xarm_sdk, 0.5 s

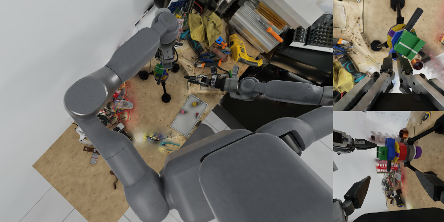R 376 -107 231, 57 75 -33, -7 -36 -93, 88. L 493 -34 248, -2 1 -100, 22 98 0, 11. Camera 172 95 1094, 11 -5 -99, -39 -92 0
right.set_servo_cartesian([376.3, -107.1, 231.0, -109.7, -8.5, -33.9])
right.set_gripper_position(848)
left.set_servo_cartesian([492.5, -33.8, 247.9, 179.9, -1.2, 167.2])
left.set_gripper_position(103)

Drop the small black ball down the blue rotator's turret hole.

right.set_servo_cartesian([376.2, -106.9, 231.0, -109.7, -8.4, -34.0])
right.set_gripper_position(850)
left.set_servo_cartesian([507.5, -28.8, 236.4, 179.7, -1.2, 168.8])
left.set_gripper_position(0)
